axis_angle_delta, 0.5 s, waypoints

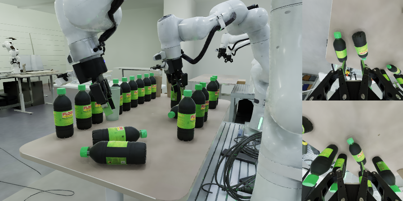R 399 15 143, -14 -20 -97, 81 -58 1, 57. L 487 451 144, -28 -14 -95, 46 -89 0, 56. Camera 98 962 315, 42 -88 -22, -90 -43 1

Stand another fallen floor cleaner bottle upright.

right position: 2.1 6.3 -4.5; rotation: -0.03 0.03 1.00 24.0; gripper: 5.6
left position: 4.2 9.2 -4.3; rotation: 0.28 -0.63 -0.73 4.5; gripper: 5.6
